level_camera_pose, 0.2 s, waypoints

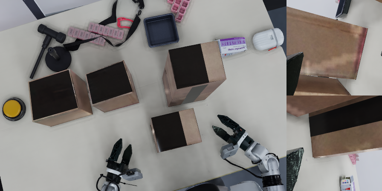R 254 1450 118, -77 18 61, 6 -93 36, 82. L -64 1447 43, 31 9 94, 32 93 -20, 82. Camera 1547, 0 99 15, 100 0 0
R563863279423518561506407536082 L484862261531509594532593480082

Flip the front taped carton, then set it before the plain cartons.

R562862277417510555502402520082 L488861259541502591519597489082
